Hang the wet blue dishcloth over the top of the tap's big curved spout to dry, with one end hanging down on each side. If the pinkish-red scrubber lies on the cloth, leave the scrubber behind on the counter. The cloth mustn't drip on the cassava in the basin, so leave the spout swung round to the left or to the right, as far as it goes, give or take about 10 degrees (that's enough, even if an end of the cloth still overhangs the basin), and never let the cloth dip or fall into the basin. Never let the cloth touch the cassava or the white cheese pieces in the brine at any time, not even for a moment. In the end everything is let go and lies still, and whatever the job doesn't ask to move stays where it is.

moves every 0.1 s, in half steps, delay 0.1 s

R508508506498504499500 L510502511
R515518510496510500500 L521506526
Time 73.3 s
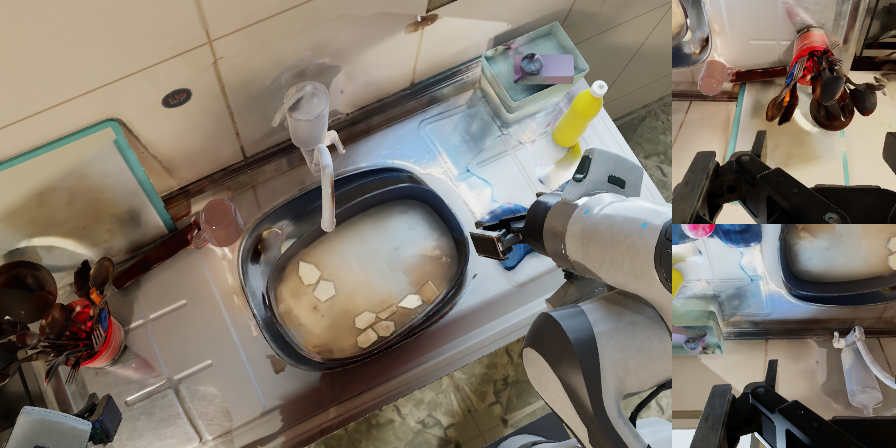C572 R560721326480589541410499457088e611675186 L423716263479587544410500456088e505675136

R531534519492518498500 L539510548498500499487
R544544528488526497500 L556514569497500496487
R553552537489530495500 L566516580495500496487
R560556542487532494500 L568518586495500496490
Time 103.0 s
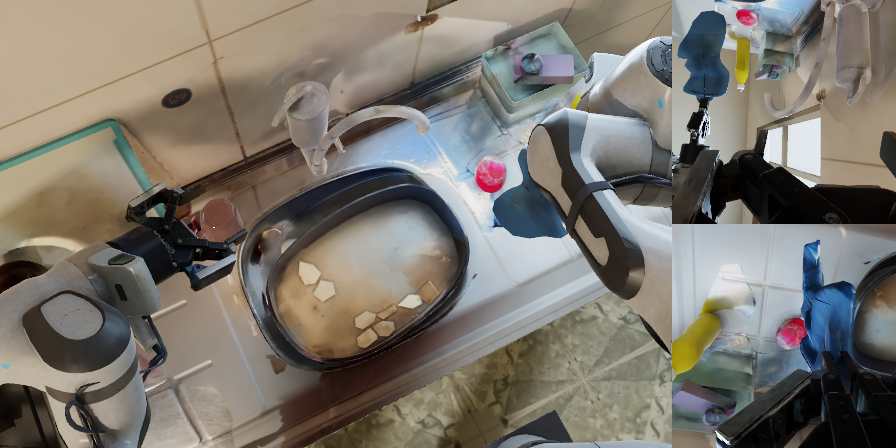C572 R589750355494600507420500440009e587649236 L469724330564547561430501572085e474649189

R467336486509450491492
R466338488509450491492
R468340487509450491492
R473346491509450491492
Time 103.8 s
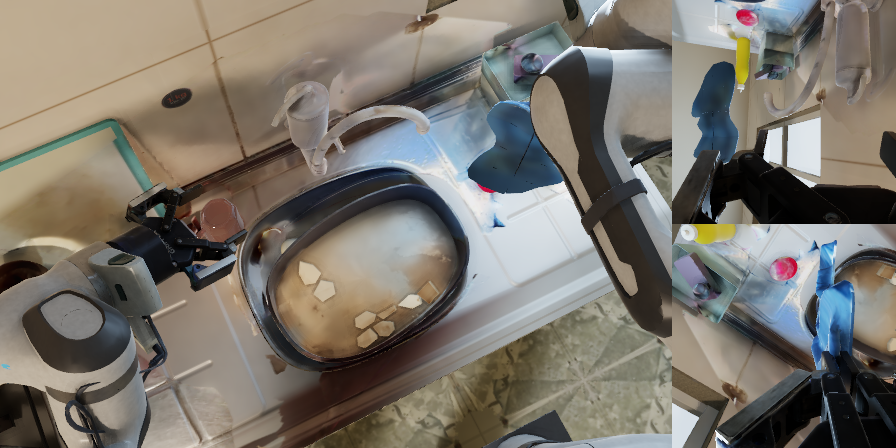C572 R573707358491598515457510410009e589650229 L469724330564547561430501572085e474649189

R501428567504460495492
R509456560500470496492
R510474571499474497492
R507482577498474499492
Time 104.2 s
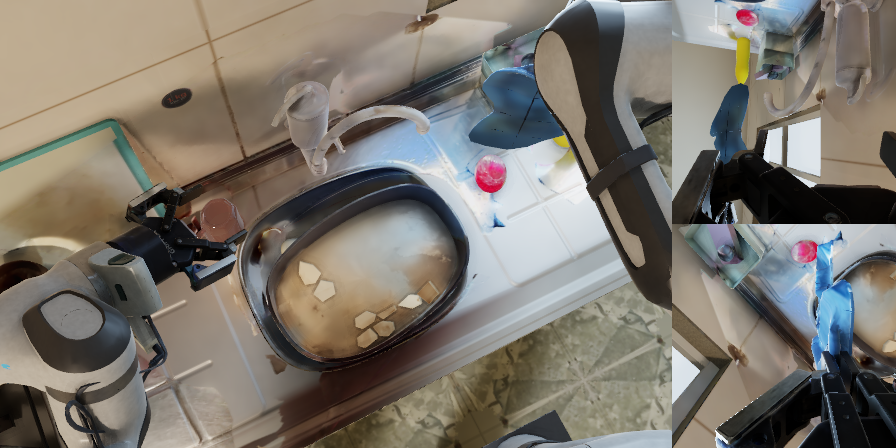C572 R571697367490598518476515404009e588649236 L469724330564547561430501572085e474649189

R507484577499474502492
R499484580499474502492
R492484581502476501492
R474486567502478501492
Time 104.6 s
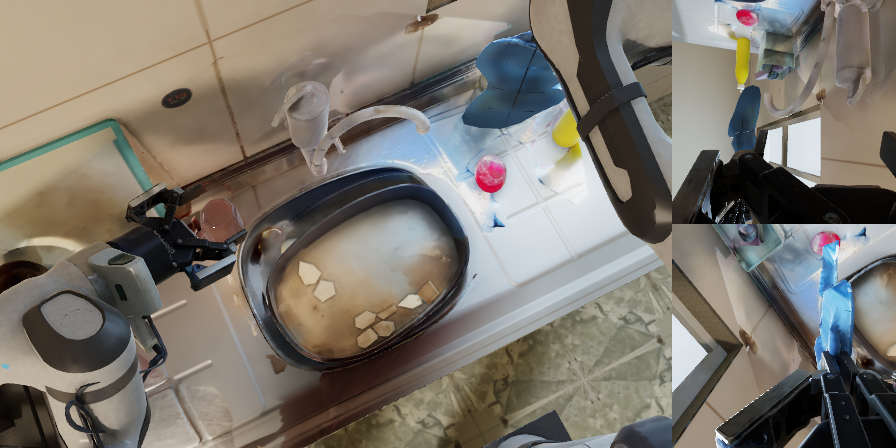C572 R569698379487598518488516402009e586649248 L469724330564547561430501572085e474649189

R461488554500480500492
R444490529500486500492
R434490508500492500492
R425490490
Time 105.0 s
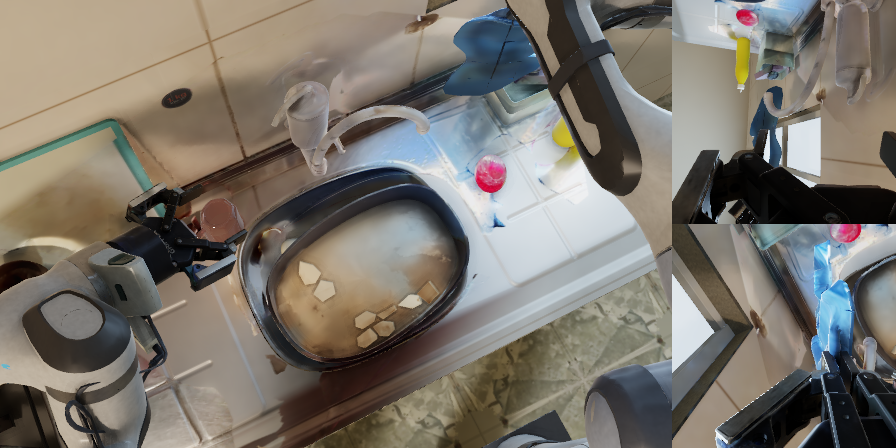C572 R560700388486598517498517401009e583651258 L469724330564547561430501572085e474649189

R420490482
R450486485
R451490486
R455494487
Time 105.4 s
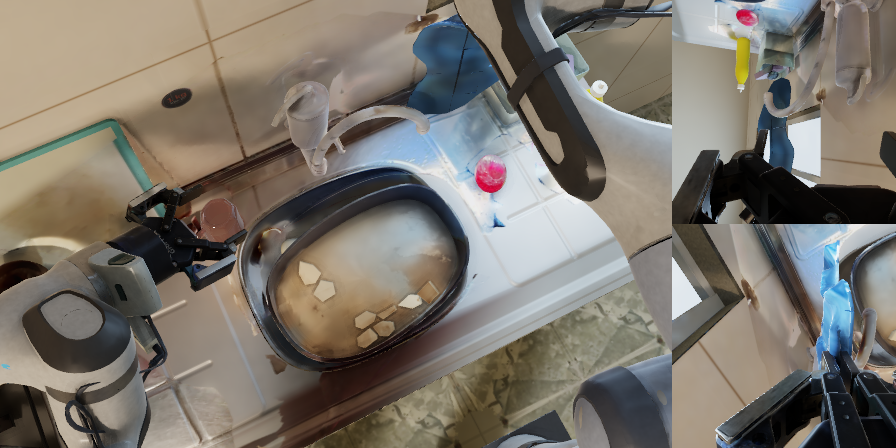C572 R548700386484597516500516401009e581651259 L469724330564547561430501572085e474649189

R463496489
R464498487
R470498488
R477498489
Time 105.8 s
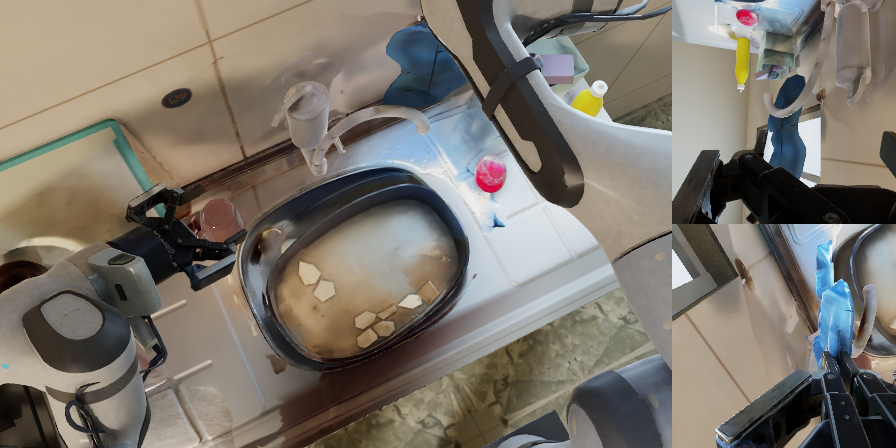C572 R538701385484597516500516401009e579651259 L469724330564547561430501572085e474649189

R487494489502504496492
R495494491503504495492
R499492493503504495492
R503492495503504495492
